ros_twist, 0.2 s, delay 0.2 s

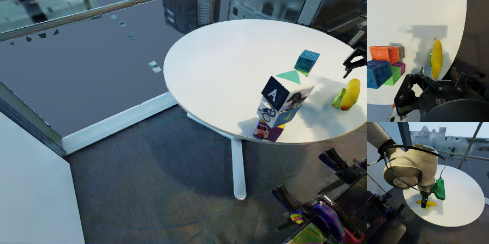R 399 -334 113, 1 1 -100, -93 -37 -1, 88. Camera 275 413 539, 56 -27 -78, -50 -86 -6

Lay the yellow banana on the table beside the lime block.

twist: {linear: {x: 0.000, y: 0.000, z: 0.000}, angular: {x: -0.01, y: 0.00, z: 0.01}}
gripper: {position: 0.088}
